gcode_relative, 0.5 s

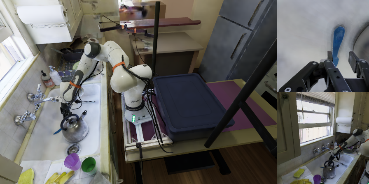R 577 -160 -117, 23 37 -90, -74 66 8, 35. Camera 49 618 865, -10 -72 -69, -99 14 0

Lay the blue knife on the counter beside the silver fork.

G91 G1 X0.0 Y2.1 Z-12.3 A0.0 B0.0 C0.0 S35.9
